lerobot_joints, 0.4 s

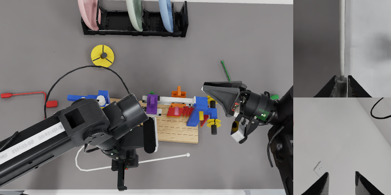R joints -5 54 41 9 -70 -147, 275 -158 313, 45 89 -7, -67 39 63, 25. L joints -59 87 86 -74 19 26, 124 9 204, -15 -37 -92, -98 -2 17, 8. Camera -5 9 853, 42 -4 -91, 0 -100 4
{"right_j1.pos": -5.3, "right_j2.pos": 54.1, "right_j3.pos": 41.1, "right_j4.pos": 8.7, "right_j5.pos": -70.1, "right_j6.pos": -147.2, "right_grip.pos": 29, "left_j1.pos": -58.9, "left_j2.pos": 87.3, "left_j3.pos": 86.4, "left_j4.pos": -73.6, "left_j5.pos": 18.7, "left_j6.pos": 26.4, "left_grip.pos": 9}

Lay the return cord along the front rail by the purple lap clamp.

{"right_j1.pos": 6.0, "right_j2.pos": 52.5, "right_j3.pos": 35.0, "right_j4.pos": 20.0, "right_j5.pos": -66.1, "right_j6.pos": -146.3, "right_grip.pos": 27, "left_j1.pos": -54.7, "left_j2.pos": 84.9, "left_j3.pos": 90.7, "left_j4.pos": -76.0, "left_j5.pos": 27.3, "left_j6.pos": 26.5, "left_grip.pos": 0}
